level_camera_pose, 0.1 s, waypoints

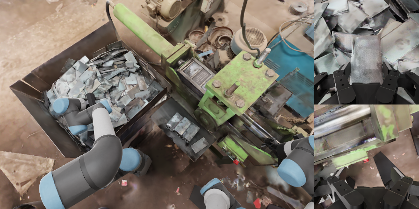R 536 849 69, -1 100 -2, 37 -2 -93, 85. L -377 1007 394, 32 88 36, 31 26 -91, 61. Camera 1153, -1 93 36, 100 1 0
R634712267499600498537498407085 L406752348532588536531526409061

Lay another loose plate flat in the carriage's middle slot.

L406751349531588536531527409054
